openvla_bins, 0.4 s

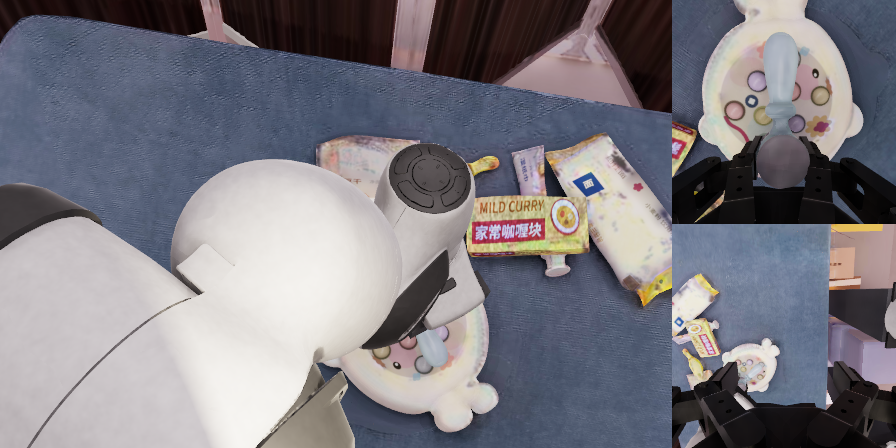R 285 137 555, -3 35 94, -22 91 -35, 85. L 78 79 993, 0 36 93, -88 44 -17, 32. Camera 1068, 0 -36 -93

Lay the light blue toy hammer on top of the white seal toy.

128 128 128 128 128 128 255 128 131 138 128 128 128 0
